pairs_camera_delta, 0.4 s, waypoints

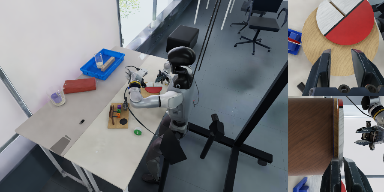R 89 -101 1327, -55 58 -60, 0 -72 -69, 5. L 1 -73 1207, 43 26 87, 73 46 -50, 25. Camera 966, 1 -71 -70

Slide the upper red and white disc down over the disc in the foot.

R: position x=-3 y=-4 z=+3 rotation rx=+0.8 ry=-0.3 rz=-0.5 grip=-5 | L: position x=+0 y=+0 z=+0 rotation rx=-0.1 ry=+0.0 rz=+0.0 grip=+1
